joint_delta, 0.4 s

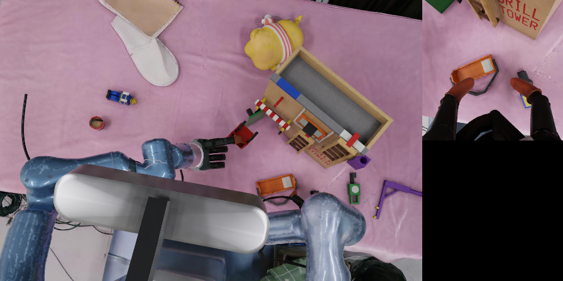R joints 84 -91 11 -102 72 95 35, 323 -269 97, 44 24 -87, 7 -97 -24, 50, tips 29 95 124, 23 136 141, 4 69 73, -14 77 67, -32 79 67. L joints -68 -105 -57 -76 -60 61 7, 423 -61 125, 48 -87 -13, 10 20 -98, 50, tips -17 88 126, -3 132 151, 7 71 81, 25 77 72, 45 80 77. Camera 228 -36 1111, 18 4 -98, 20 -98 0

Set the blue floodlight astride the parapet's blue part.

R493473406471455510416506t500500500i500500500l500500500 L453454465626433469585452t500500500i500500500r500500500
